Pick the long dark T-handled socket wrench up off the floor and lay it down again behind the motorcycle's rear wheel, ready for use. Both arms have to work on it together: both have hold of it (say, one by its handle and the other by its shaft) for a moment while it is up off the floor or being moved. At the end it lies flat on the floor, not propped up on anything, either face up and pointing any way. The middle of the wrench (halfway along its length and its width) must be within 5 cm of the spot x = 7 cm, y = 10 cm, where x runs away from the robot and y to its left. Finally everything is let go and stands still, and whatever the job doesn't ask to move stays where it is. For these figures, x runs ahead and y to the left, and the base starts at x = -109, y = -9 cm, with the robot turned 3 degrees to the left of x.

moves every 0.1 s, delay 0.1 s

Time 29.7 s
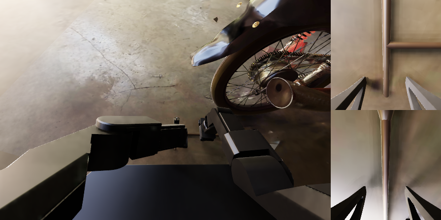C560 R549687318491600500496500400056e568600259 L513687306500600504600500495056e468583285

R500501500500500500488 L501500500500500500489
hold
hold
hold
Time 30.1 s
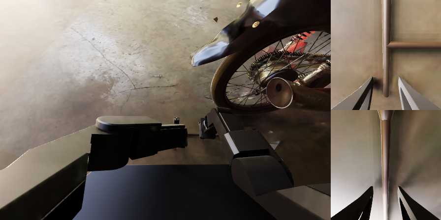C560 R549687318491600500496500400038e568600260 L513687306500600504600500495039e468583285

R500500500500500500461 L500501501500500500461
R500500500500500500461 L500501501500500500461
R500500500500500500476 L499501501500500500476
R500501500500500500492 L499501501500500500492
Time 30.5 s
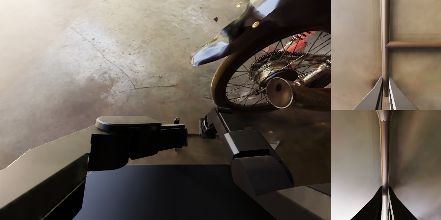C560 R549687318491600500496500400009e568600259 L513687306500600504600500495009e467583285

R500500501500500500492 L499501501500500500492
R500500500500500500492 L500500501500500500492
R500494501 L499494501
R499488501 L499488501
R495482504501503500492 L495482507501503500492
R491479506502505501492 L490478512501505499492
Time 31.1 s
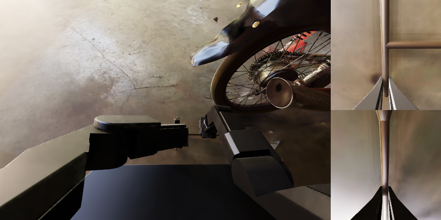C560 R549684318492600498497498400009e568600259 L514684305500600503600500496009e466582287

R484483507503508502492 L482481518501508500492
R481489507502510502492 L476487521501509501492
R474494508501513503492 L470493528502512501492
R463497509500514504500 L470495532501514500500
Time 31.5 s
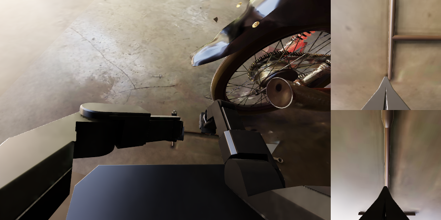C560 R548677321496600501486500401000e562602257 L507679311501600502599499486000e458577292

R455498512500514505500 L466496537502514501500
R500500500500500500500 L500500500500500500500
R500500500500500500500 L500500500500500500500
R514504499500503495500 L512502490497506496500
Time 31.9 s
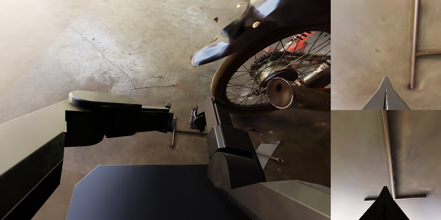C560 R538676325493600503477502403000e552601258 L499677320501600503597500477000e454572296

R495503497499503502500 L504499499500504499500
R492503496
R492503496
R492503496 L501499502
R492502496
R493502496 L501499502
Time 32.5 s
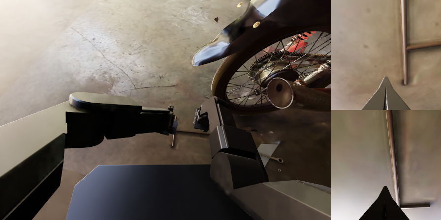C560 R542676325497600504475503403000e554602258 L502678317504600501596497474000e454573296

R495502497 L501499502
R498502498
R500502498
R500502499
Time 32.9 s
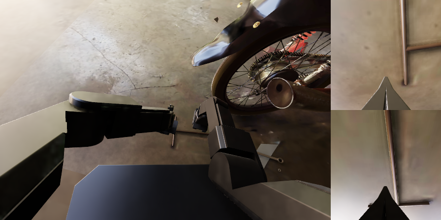C560 R541676325496600504475502403000e553602258 L502677318504600501596497473000e454572296

hold
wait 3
R503502496500498501540 L506502495502498501540
R506503493500496502540 L511503491503495501540
R511505491499495500540 L519504485502495499540
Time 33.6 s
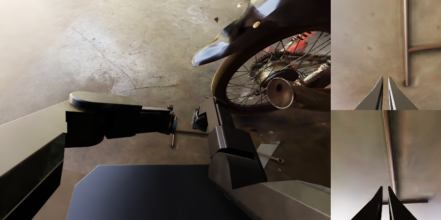C560 R539676324492600503476501403018e553602258 L501677319501600504597500475019e455573296

R517506491499495498533 L522507478500496498533
R519506492500494499519 L522509476500495499520
R518507489500493500508e528501495 L521509477501493499509
R517512489499494499500 L519512480500494499500
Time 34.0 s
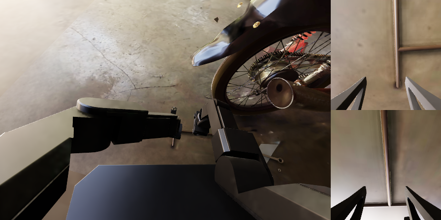C560 R540678322489599502483500401060e558602257 L507678315500600510598502481061e458576293

R518515492500495497500 L514516483498496499500
R510511495499497498500 L505513490499497500500
R506510496 L497512495499497501500
R507510499 L496513496
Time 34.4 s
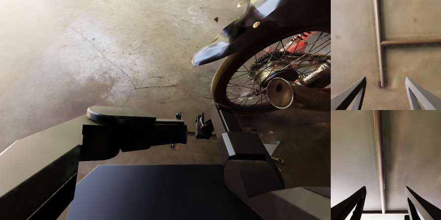C560 R543682319489599500488499401060e563602257 L512681311502599510599500484061e463579290

R508507500 L496512495499498501500
R510503504 L499510493
R510502507 L501510492
R511502507 L500510493
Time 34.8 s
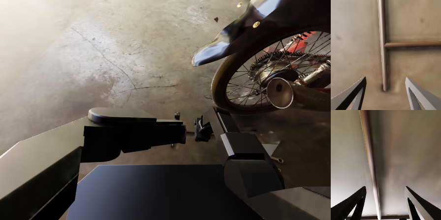C560 R542685317488599499488498401060e563602257 L511683312501599510599500485061e464580289

R510503505 L499510493
R510502504 L499509493
R510501505 L499508494
R510500506 L500507493
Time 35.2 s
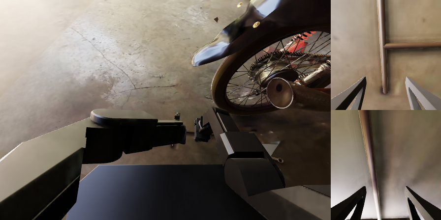C560 R542686317488599499488498401060e564601258 L512684312501599510599500485061e465580289

R510499506 L500507493
R510499506 L500507493
R510499506 L500506493
R510499506 L500505494
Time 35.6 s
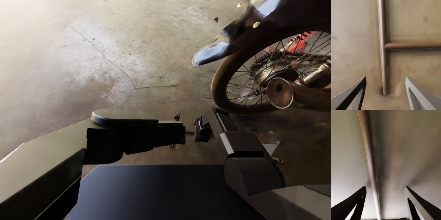C560 R542687317489599499488498401060e564601258 L511685311501600510599501485061e465580288

R508499505e509498503 L500503497
R504501503e507499502 L500502500
R501502500 L500502500
R499502499 L500502499
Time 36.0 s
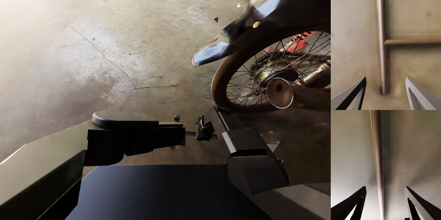C560 R545686319491600500489499401060e566600260 L511686310501600509599501486061e466581288

R497502500 L500502499
R497502500 L500503499
R498502500 L500503500
R498502501 L500502500
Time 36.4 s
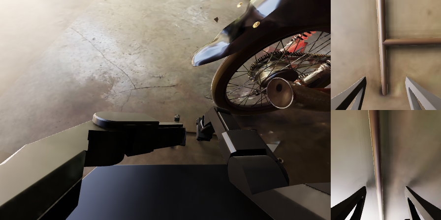C560 R545687318491600500489499401060e566600260 L511686310501600509599501486061e466581287

R499502501 Le499505496
Le498505496
L500502498
L498502500
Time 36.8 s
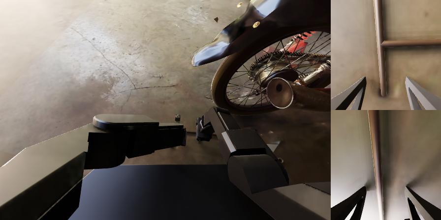C560 R545687318491600500489499401060e566600260 L512686310501600510599500485061e466582286

L497501503
L499500502
hold
hold
hold
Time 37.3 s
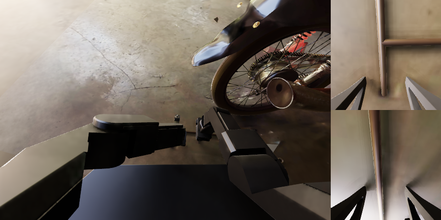C560 R545687318491600500489499401060e566600260 L512687310501600509599501486061e466582286

hold
hold
R501499501501500500494 L499501500499499500494
R501498503501500500494 L498502500499498500494
R501499504501500499486 L497502501500497500486
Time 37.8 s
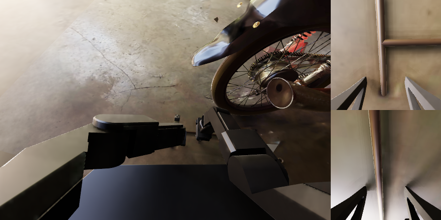C560 R545687318491600500489499401056e566600260 L512687310501600509599500486057e466582286

R502500507502500498490 L495503501500497500490
R501500506502500499485 L496503499499498500485
R500501502500499499491 L498503498499499500490
R500502498499499499460 L497503499499499501460
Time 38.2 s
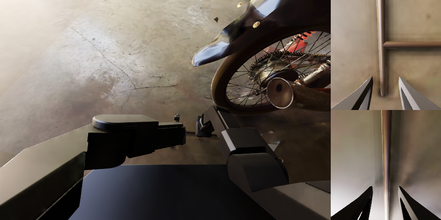C560 R545687321491600502488501401037e566599261 L512686311501600509599500488037e466582286

R500502499500500500465 L497503498500499501466
R500501500500500500480 L497503499500499500481
R501501500500500499492 L499503497499500500492
R500501499500500500492 L500502497499500500492
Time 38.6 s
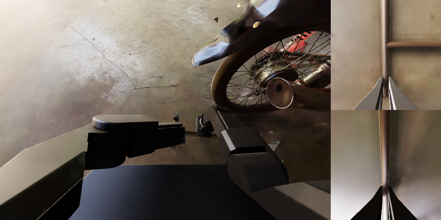C560 R545687321491600502489501401009e566599261 L511687311501600509599500489009e465582286

R499501499500500500492 L500502498500500500492
L500502498
L500502498
L500502498
L500502497
R501501499 L500502498
L500502497
L500502498
L500502498
L500502498
L500502498
L500502498
L500502498
L500502498
R500499500 L500499498
R500496500 L500497498
R499493501 L499494499
R498490503 L498491502
R497488505 L496488506
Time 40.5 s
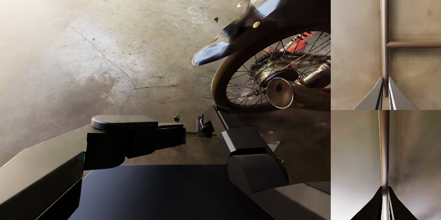C560 R546686319493600500490500401009e566600260 L512686309501600508599500489009e465582286

R496486507502502501492 L494485510501502500492
R493485510502504502492 L490484514501503501492
R492485510503504502492 L488484516502503501492
R491488509503505502492 L487487516502504501492
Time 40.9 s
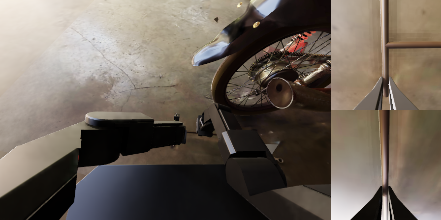C560 R545682319494600499488499401009e564601258 L511682309502600507599499488009e461581288

R489489509502506502492 L486489515501505501492
R487492509502507503492 L483491517501506501492
R486493511502507503492 L482491520502507501492
R485493512502508503492 L480492523502507501492
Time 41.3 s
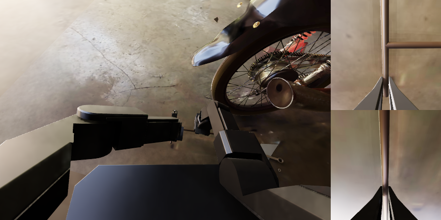C560 R542679320494600500482499402009e559602257 L507679312503600506598498482009e457578291

R483493514502509502492 L479493525502508501492
R482494516503509502492 L477493528503508501492
R480494517503509503492 L476494529503508502492
R482495514502509503492 L478495526502507502492
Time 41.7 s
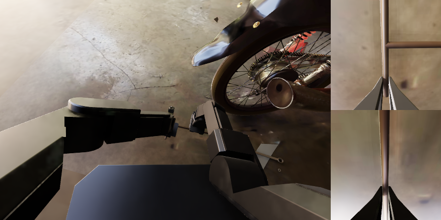C560 R536678322495600501472500404009e553602257 L501678318505600507596497471009e453575294

R482496513501508503492 L480495525502507502492
R483496514501507503492 L481495524502506502492
R484495514502507503492 L482494523502505502492
R487495512502505502492 L486494520502504502492
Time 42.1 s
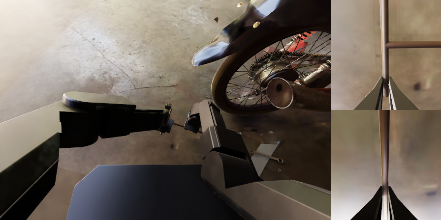C560 R531678324495600502464500407009e547601258 L496678323505600506593497463009e451572296

R489496510502504502492 L488495517502503502492
R492496510502503503492 L491495515502502502492
R494495510501502503492 L492495513502501502492
R495495509501501502492 L493494513503501501492
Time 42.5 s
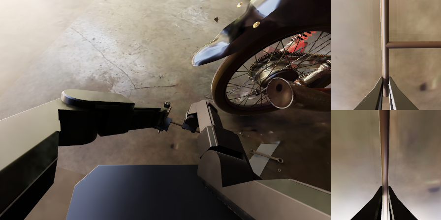C560 R530679325495600502460500408009e545601258 L495679325505600505592497460009e450571296

R495494510502501502492 L494494513503501501492
R495494509502501502492 L493494511
R496495508502501502492 L494495510
R498496506 L495497507
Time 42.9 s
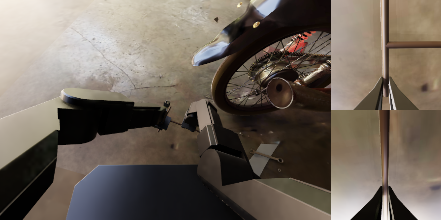C560 R529678326494600503460500409009e545601259 L494678327505600507591498459009e450571297

R499498503 L497500503
L497501501
L498501501
L498501501
L498501501
L498502500
L498502500
L498502500
L498502500
L498502500
L498502500
L498502500 B504504497
L498502500 B507508493
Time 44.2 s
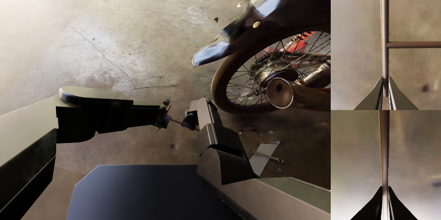C560 R529677327494600504459501409009e545600259 L494677328505600508591499459009e450570298

L498501499 B509512490
L498501500 B511515488
B512517487
B512517487
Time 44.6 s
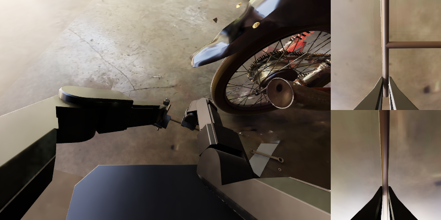C560 R528677327493600504459501409009e545600259 L493677328505600508591499459009e450570297

B512517487
B512517487
B512517487
B512517487
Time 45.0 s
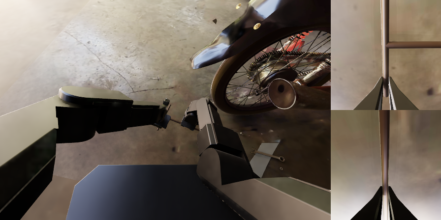C560 R528677327493600504459501409009e545600259 L493677328505600508591499459009e450570297

B512517487
B512517487
B512517487
B512517487
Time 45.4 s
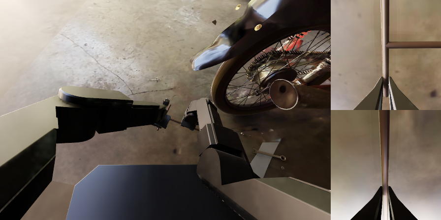C560 R528677327493600504459501409009e545600259 L493677328505600508591499459009e450570297

B511517487
B511517487
B511517487
B512516487
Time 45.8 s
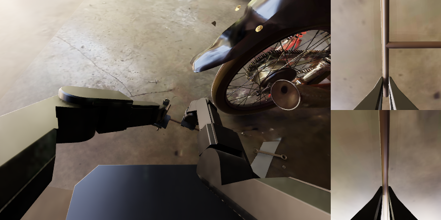C560 R528677327493600504459501409009e545600259 L493677328505600508591499459009e450570298

B512516487
B512517487
B512517487
B512517487
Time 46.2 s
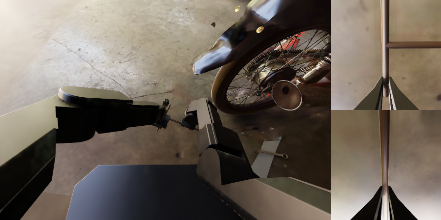C560 R528677327493600504459501409009e545600259 L493677328505600508591499459009e450570297

B512517487
B512517487
B512517486
B511517486
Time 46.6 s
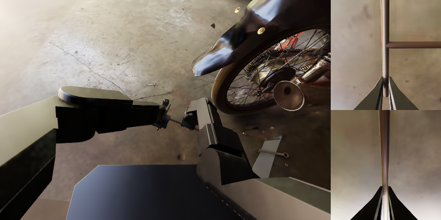C560 R528677327493600504459501409009e545600259 L493677328505600508591499459009e450570297

B511517486
B511517487
B512517487
B512517487
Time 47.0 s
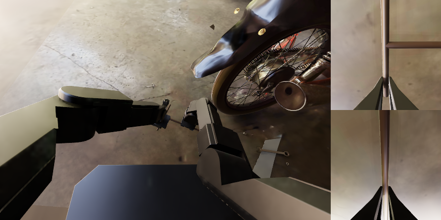C560 R528677327493600504459501409009e545600259 L493677328504600508591499459009e450570298

B512517487
B512517487
B512517487
B512517487
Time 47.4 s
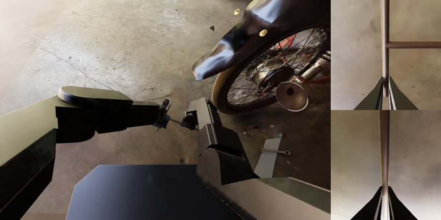C560 R528677327493600504459501409009e545600259 L493677328504600508591499459009e450570297

B512517487
B512517487
B511517487
B511517487
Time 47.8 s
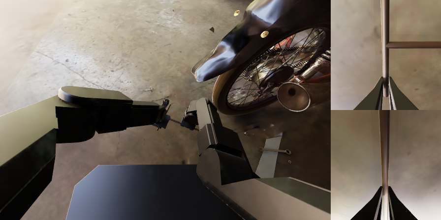C560 R528677327493600504459501409009e545600259 L493677328504600508591499459009e450570297

B511517487
B512517487
B512517487
B512517487
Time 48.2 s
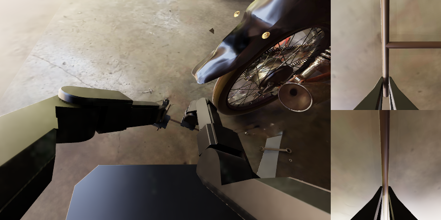C560 R528677327493600504459501409009e545600259 L493677328504600508591499459009e450570297

B512517487
B511517487
B511517487
B511517487
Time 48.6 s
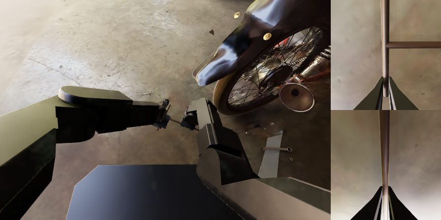C560 R528677327493600504459501409009e545600259 L493677328504600508591499459009e450570297

B512517487
B512518487
B512518487
B512518487
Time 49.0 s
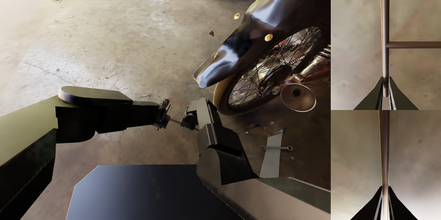C560 R528677327493600504459501409009e545600259 L493677328504600508591499459009e450570297

B512517487
B511517487
B511517487
B511517487
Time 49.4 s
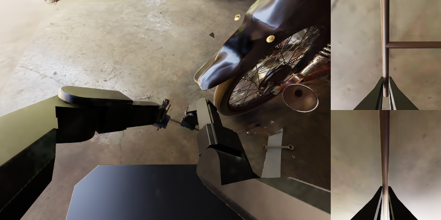C560 R528677327493600504459501409009e545600259 L493677328504600508591499459009e450570297

B511517487
B512517487
B512517487
B512517487
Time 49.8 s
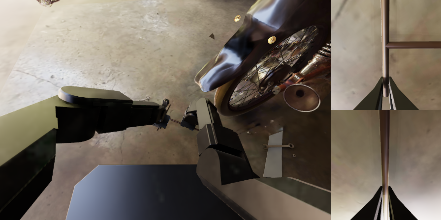C560 R528677327493600504459501409009e545600259 L493677328504600508591499459009e450570297

B512518487
B511518487
B511518487
B511517487
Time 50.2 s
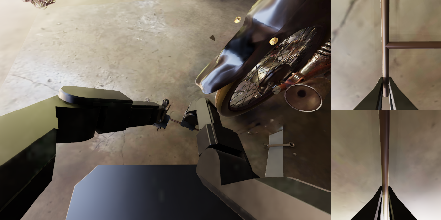C560 R528677327493600504459501409009e545600259 L493677328504600508591499459009e450570297

B512517487
B509513490
B506509494
B504505497
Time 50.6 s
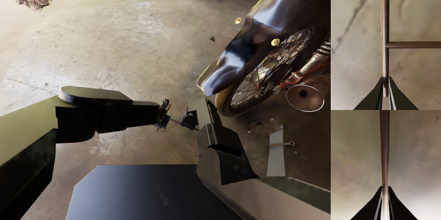C560 R528677327493600504459501409009e545600259 L493677328504600508591499459009e450570297

hold
hold
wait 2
R500505500 L502505500
R501510500 L502509500
